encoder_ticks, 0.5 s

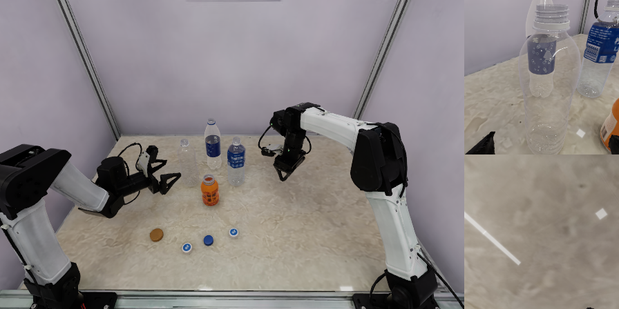R joints 28 130 119 -78 -1 -21, 392 -188 82, 0 1 -100, 76 -65 -1, 53. L joints -11 103 29 63 36 5, 383 219 116, 66 -73 -16, -74 -67 2, 88. Camera -173 -1 652, 76 1 -65, 1 -100 -1
2372,3532,3406,1157,2042,1804,53,1921,3217,2376,2767,2457,2103,88

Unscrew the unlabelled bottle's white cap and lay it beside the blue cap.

2371,3552,3421,1156,2052,1816,54,1924,3199,2376,2761,2461,2110,89
